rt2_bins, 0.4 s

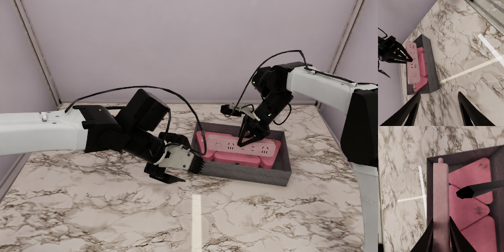R 385 -167 119, -11 51 -86, 96 -16 -22, 25. L 240 -2 168, 20 -67 -71, -77 34 -54, 66. Camera -168 -8 632, 77 0 -64, 1 -100 1

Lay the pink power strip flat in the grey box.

0 119 128 103 130 123 128 255 128 128 128 128 128 128 74
